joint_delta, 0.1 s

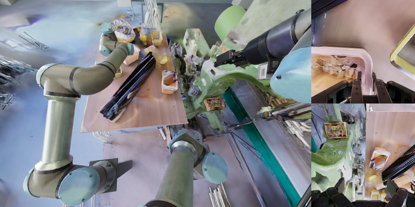R joints 44 -128 110 -95 -70 -40, 374 -334 487, 51 -1 -86, 2 100 0, 88. L joints 77 -27 42 -123 -90 -51, 938 206 85, 29 -5 -96, -60 77 -22, 22. Camera 77 -2 772, 44 -9 -89, -10 -99 5

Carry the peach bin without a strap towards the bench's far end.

R500500500500500500496 L500498500502500500518
